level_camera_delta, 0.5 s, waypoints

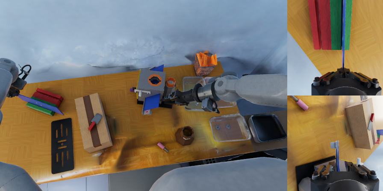R 97 828 378, -69 71 15, -70 -71 11, 29. L -641 882 439, -35 93 12, -33 0 -94, 3. Camera 990, 0 90 44, 100 0 0

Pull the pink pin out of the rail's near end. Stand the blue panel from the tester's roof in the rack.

R500500501500500500501 L499512500500500500497
